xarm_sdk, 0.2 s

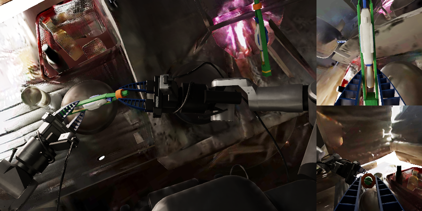R 394 42 247, 36 93 7, 92 -35 -17, 27. L 428 193 149, 59 -76 -26, -67 -29 -68, 28. Camera 183 9 1001, 19 -7 -98, -32 -95 0
right.set_servo_cartesian([393.6, 42.4, 246.7, -67.2, -79.5, -43.9])
right.set_gripper_position(228)
left.set_servo_cartesian([427.5, 193.3, 148.9, -110.8, -43.6, -127.6])
left.set_gripper_position(232)

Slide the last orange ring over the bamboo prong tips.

right.set_servo_cartesian([394.6, 49.7, 242.7, -67.5, -79.4, -43.6])
right.set_gripper_position(0)
left.set_servo_cartesian([426.3, 191.5, 149.8, -110.1, -43.7, -128.5])
left.set_gripper_position(0)
